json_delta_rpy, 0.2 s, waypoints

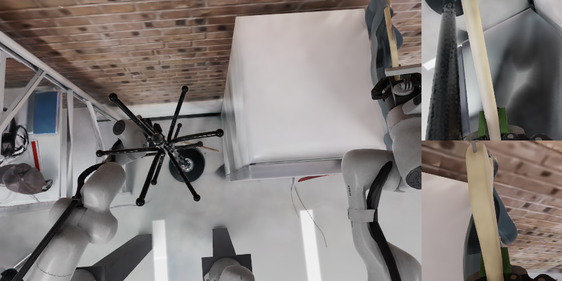R 642 -783 1684, 82 -28 -50, 0 -87 50, 14. L 640 -26 912, -1 -38 -93, 94 -31 12, 13. Camera 380 -268 2419, 15 -1 -99, -7 -100 0

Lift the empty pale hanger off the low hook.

{"right": {"position": {"x": -0.1, "y": -0.3, "z": 0.2}, "grip": 0.00}, "left": {"position": {"x": 9.3, "y": -2.7, "z": 6.0}, "rotation": {"roll": 0.0, "pitch": -0.1, "yaw": 3.5}, "grip": 0.00}}
